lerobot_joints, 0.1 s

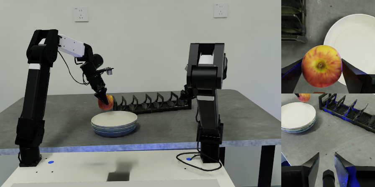R joints -20 49 40 -54 -47 -56, 219 -246 158, 52 58 -62, 74 -67 -1, 25. L joints -23 111 94 -58 20 53, 369 91 106, 6 -40 -92, -98 -21 3, 68. Camera -827 -90 467, 96 2 -27, 1 -100 -3
{"right_j1.pos": -20.1, "right_j2.pos": 48.9, "right_j3.pos": 40.1, "right_j4.pos": -53.6, "right_j5.pos": -47.4, "right_j6.pos": -55.8, "right_grip.pos": 29, "left_j1.pos": -22.5, "left_j2.pos": 111.4, "left_j3.pos": 93.7, "left_j4.pos": -58.3, "left_j5.pos": 19.6, "left_j6.pos": 52.7, "left_grip.pos": 78}

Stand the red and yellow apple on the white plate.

{"right_j1.pos": -20.1, "right_j2.pos": 48.9, "right_j3.pos": 40.1, "right_j4.pos": -53.6, "right_j5.pos": -47.4, "right_j6.pos": -55.8, "right_grip.pos": 30, "left_j1.pos": -26.8, "left_j2.pos": 105.9, "left_j3.pos": 86.3, "left_j4.pos": -53.8, "left_j5.pos": 18.3, "left_j6.pos": 47.9, "left_grip.pos": 63}
